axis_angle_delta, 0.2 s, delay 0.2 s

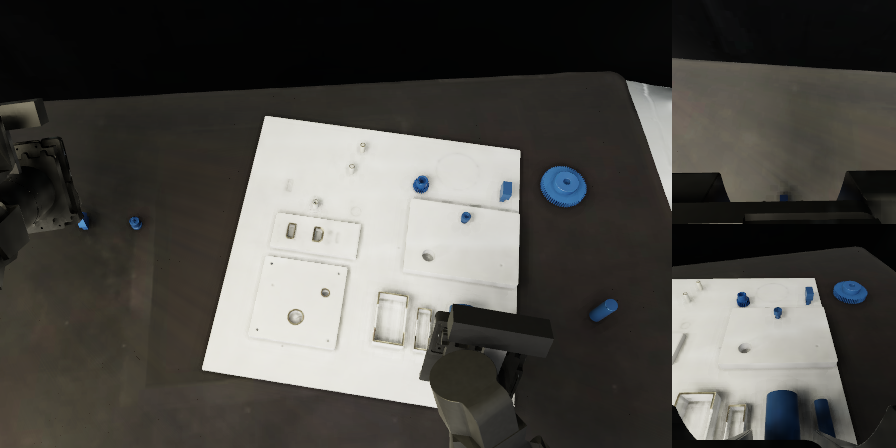R 311 -186 41, 84 -21 -50, -24 -97 0, 52. L 514 301 74, 71 7 -70, 10 -100 0, 29. Camera 154 -14 735, 42 -4 -91, -7 -100 1

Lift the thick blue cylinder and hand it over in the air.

right position: 0.0 0.2 -1.1; rotation: 0.00 0.55 0.83 1.2; gripper: 5.3
left position: 0.0 0.0 0.0; rotation: 0.00 0.94 -0.35 0.1; gripper: 2.9
